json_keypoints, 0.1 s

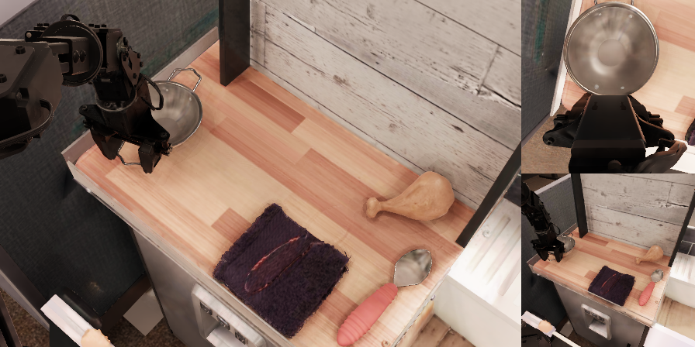R 235 181 40, -1 -1 -100, 33 -94 0, 37. Camera 42 -173 619, 39 35 -85, 66 -75 0
{"arm": {"points": [235.7, 182.1, 160.0, 225.0, 208.0, 39.9, 244.0, 154.5, 40.1]}}

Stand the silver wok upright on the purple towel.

{"arm": {"points": [228.9, 158.3, 174.0, 226.6, 168.0, 54.0, 231.3, 148.5, 54.0]}}
